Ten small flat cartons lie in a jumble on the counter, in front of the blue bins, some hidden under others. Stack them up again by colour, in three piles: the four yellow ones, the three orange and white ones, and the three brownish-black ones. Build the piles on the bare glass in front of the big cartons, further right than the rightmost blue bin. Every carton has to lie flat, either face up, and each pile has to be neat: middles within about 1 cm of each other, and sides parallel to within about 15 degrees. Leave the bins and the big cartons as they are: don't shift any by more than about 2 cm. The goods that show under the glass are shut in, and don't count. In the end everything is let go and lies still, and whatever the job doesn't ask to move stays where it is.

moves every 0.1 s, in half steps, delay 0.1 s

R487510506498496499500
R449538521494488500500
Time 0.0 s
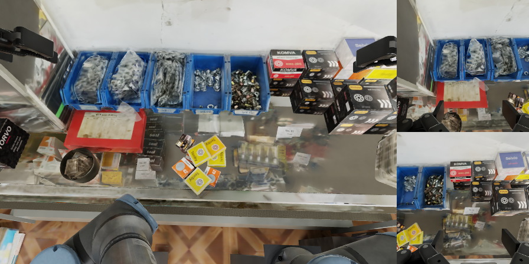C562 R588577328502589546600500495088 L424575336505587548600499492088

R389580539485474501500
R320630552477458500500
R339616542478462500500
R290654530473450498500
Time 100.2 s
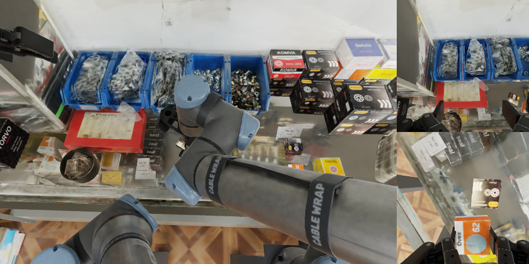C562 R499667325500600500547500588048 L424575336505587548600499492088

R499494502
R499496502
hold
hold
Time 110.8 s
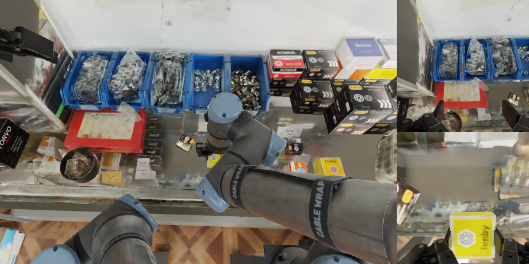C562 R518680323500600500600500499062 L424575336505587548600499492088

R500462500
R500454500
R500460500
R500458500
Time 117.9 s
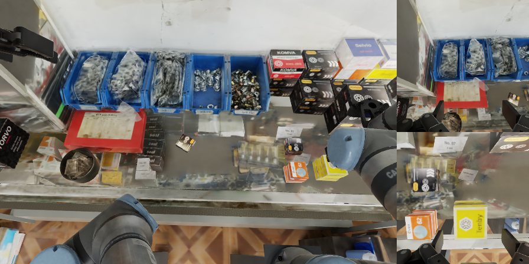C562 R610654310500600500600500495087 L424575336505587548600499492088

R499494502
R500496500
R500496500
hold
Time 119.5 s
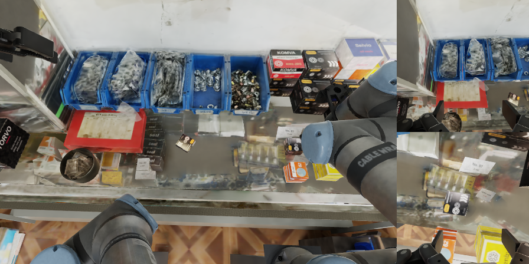C562 R592655327499600506598500517087 L424575336505587548600499492088

R220526606519430507500
R270522578515444506500
R224526562518436509500
R294520535512452507500
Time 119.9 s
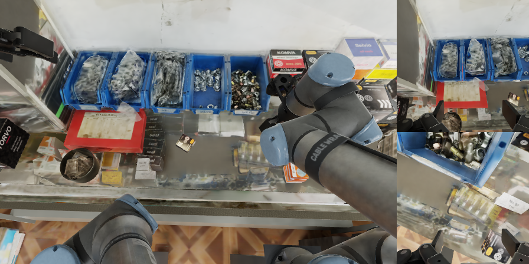C562 R563658341494599513591500542087 L424575336505587548600499492088

R253524520514444509500
R221526497515438512500
R272522493511450511500
R256524472511448511500
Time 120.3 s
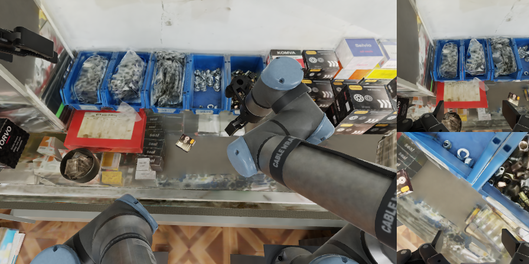C562 R533661344487598516578500562087 L424575336505587548600499492088

R264524456511450511500
R281522445509452510500
R323520448507462509500
R380514461504474506500
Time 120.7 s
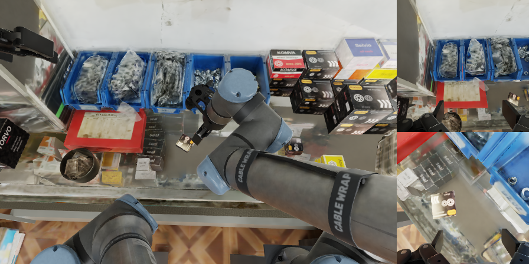C562 R505663340479596517564500577087 L424575336505587548600499492088

R428508475503484503500
R463504486501492503500
R483502494
R493502497
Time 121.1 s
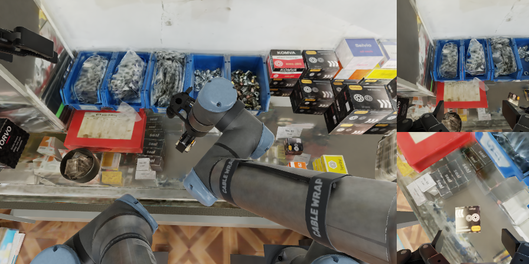C562 R494665337476596517557500582087 L424575336505587548600499492088

R496502499
hold
hold
hold
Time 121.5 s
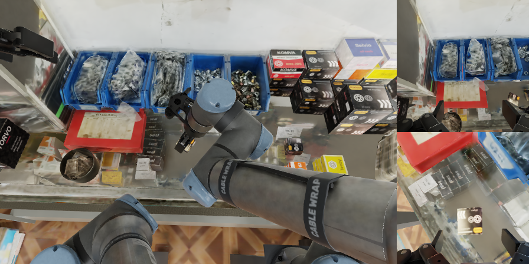C562 R493665336475595517556500583087 L424575336505587548600499492088

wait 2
R499512502500500500483
R496524505500500500484
R493534506500500500483
R491542507
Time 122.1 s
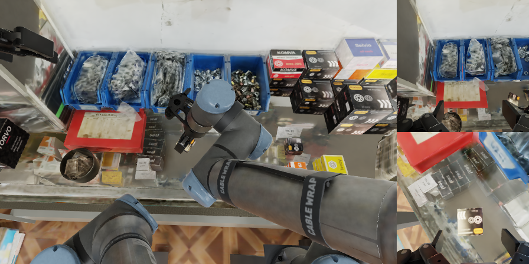C562 R493666337475595517556500583080 L424575336505587548600499492088

R489544507
R489544507
R489546507
R489546507
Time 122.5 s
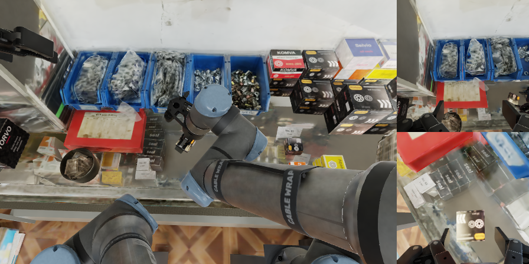C562 R492671337475595517556500583071 L424575336505587548600499492088

R488546508
R488546508
R491538507
R492530505
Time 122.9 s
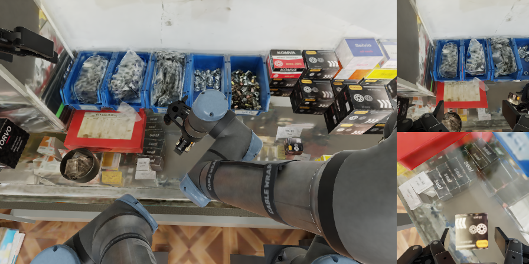C562 R490677338475596516556500583071 L424575336505587548600499492088

R494518504500500500460
R497510503500500500460
R497502501500500500460
hold
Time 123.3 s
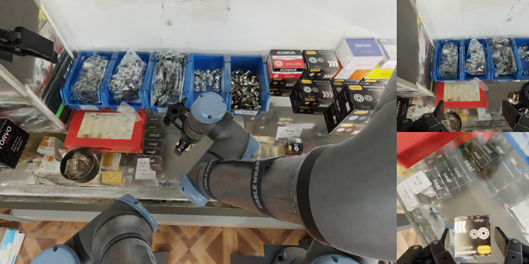C562 R490679339475596516556500583063 L424575336505587548600499492088

R500496500500500500460
R500494500500500500460
R500482500500500500460
R500470500500500500460
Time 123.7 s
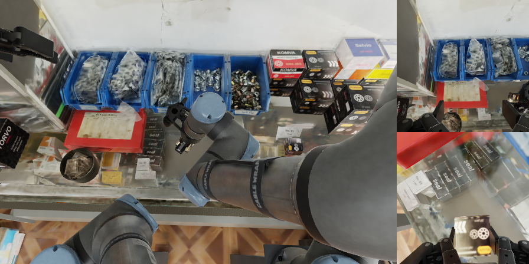C562 R490679339475596516556500583051 L424575336505587548600499492088

R499460502
R497460501
R498466495
R498472489
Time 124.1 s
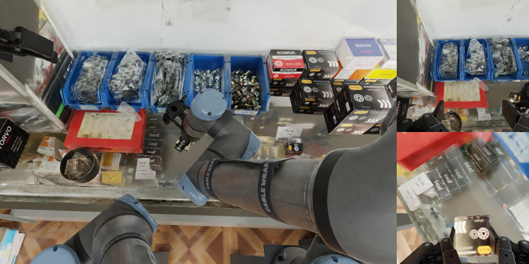C562 R490676339476596516556500583051 L424575336505587548600499492088

R498478482
R499482480
R500486478
R499488480
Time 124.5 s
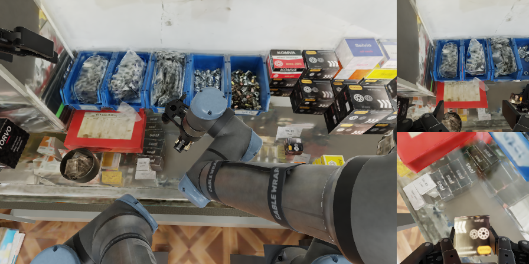C562 R490673337475596516556500583051 L424575336505587548600499492088

R499488480
R500490483
R501492487
R501482492
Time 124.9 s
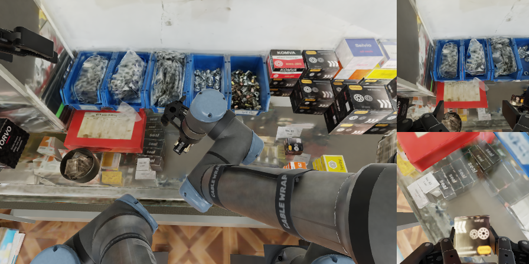C562 R489672335475596516556500583051 L424575336505587548600499492088

R500472496
R501464498
R500468500
R497476501
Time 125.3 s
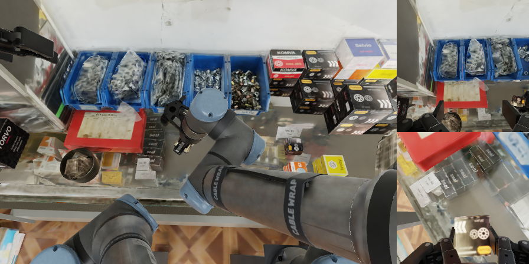C562 R490669334476596516556500583051 L424575336505587548600499492088

R497484501
R497490501
R499494502
R499496502
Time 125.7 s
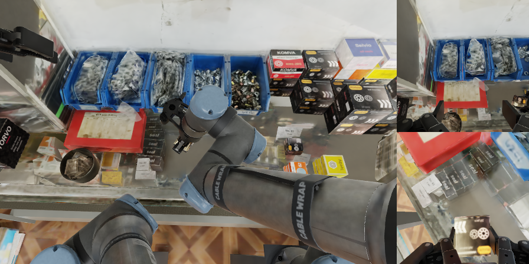C562 R489667334476596516556500583051 L424575336505587548600499492088

hold
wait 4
R517498506500504500490
R559494525500518500490
R626488546500536500490
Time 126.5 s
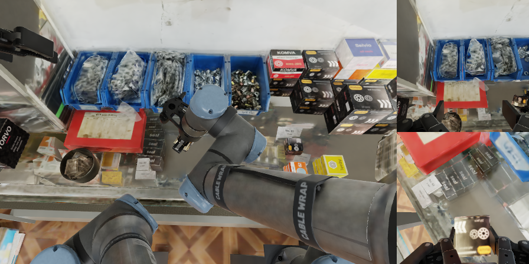C562 R490667334475596517557500582051 L424575336505587548600499492088

R703484562501558498490
R775478565499578497490
R733482550499566497490
R772482532498578499490
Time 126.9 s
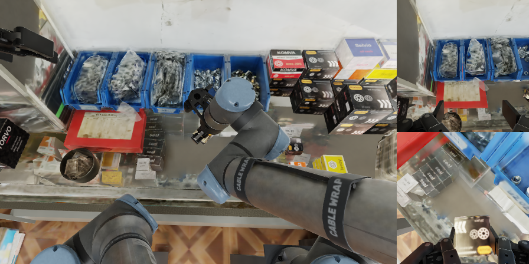C562 R510665341480596521573500569051 L424575336505587548600499492088

R703488517500558500490
R744488498500570500490
R776488478500580500490
R726492474500566500490
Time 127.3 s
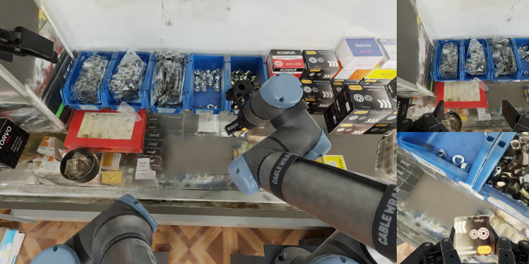C562 R539662345487596526589500545051 L424575336505587548600499492088

R742494455500574500490
R731496438500572500490
R715498429500570500490
R675500434500556500490
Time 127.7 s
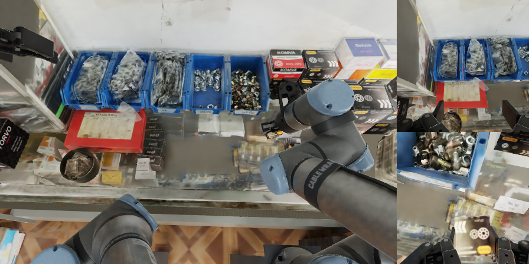C562 R569661340495596529599500516051 L424575336505587548600499492088

R617502450500538500490
R570502467500522500490
R535502481500512500490
R517502489500506500490
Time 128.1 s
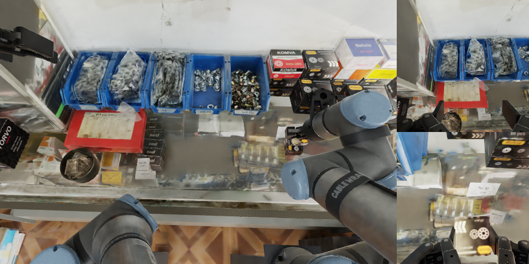C562 R585661334501595530600500498051 L424575336505587548600499492088

R507502494
R503502497
hold
hold
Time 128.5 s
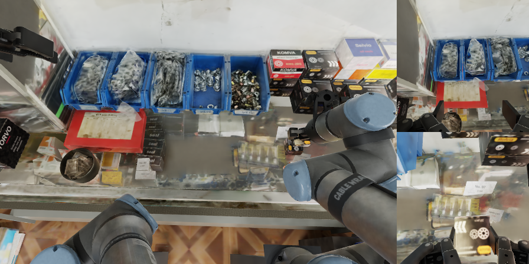C562 R587661333501595530600500495051 L424575336505587548600499492088

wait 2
R500512500
R500524500
R500536500
R500544500
R500540500
R498534499
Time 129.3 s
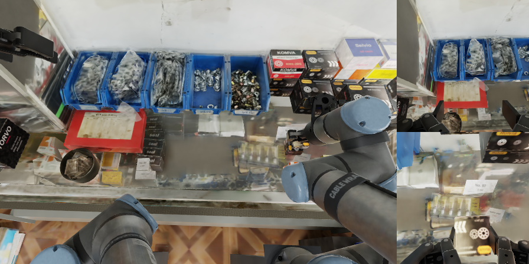C562 R587665333501595530600500495051 L424575336505587548600499492088

R498524499500500500516
R498516499500500500516
R500510500500500500516
R500506500500500500516
